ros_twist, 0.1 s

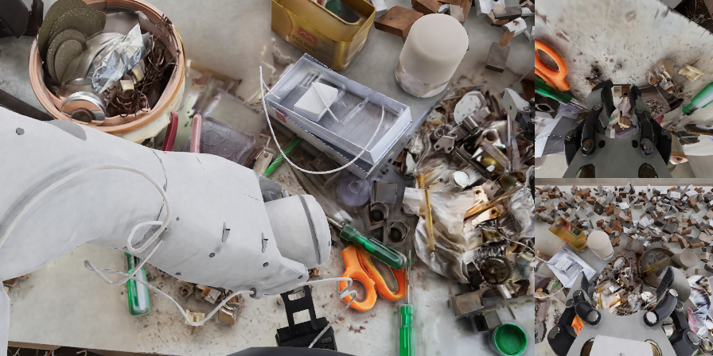R 560 -241 234, 82 14 -55, 16 -99 0, 120. L 317 50 37, 0 0 -100, -45 89 0, 26. Camera 174 27 920, 30 6 -95, 19 -98 0

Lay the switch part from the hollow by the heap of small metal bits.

right_twist: {linear: {x: 0.000, y: 0.000, z: 0.000}, angular: {x: 0.00, y: 0.00, z: 0.00}}
right_gripper: {position: 0.120}
left_twist: {linear: {x: -0.004, y: -0.010, z: -0.028}, angular: {x: 0.00, y: 0.00, z: 0.00}}
left_gripper: {position: 0.000}
